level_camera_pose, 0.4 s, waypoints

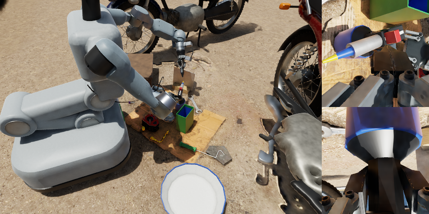R 146 994 1087, 68 54 49, -56 -4 83, 33. L 161 851 1177, 8 70 -71, -45 -61 -65, 0. Camera 1109, 0 71 71, 100 0 0
R536749522568554549444496583033 L540713544508570429455439435000

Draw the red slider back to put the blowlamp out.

R536749522568554549444496583000 L540714542508570429455439435000
